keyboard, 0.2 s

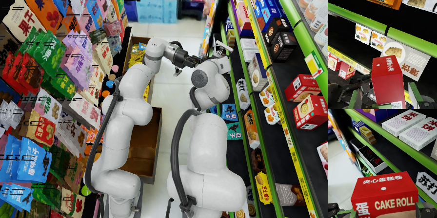R 292 733 739, 45 48 75, 85 4 -53, 73. L 222 776 748, 85 1 -53, 47 45 76, 72. Camera 615, 0 85 52, 100 -1 0

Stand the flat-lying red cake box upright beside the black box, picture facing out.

R> d11 r21 s18 i1 e5 l2 x40 L> a12 w9 x1
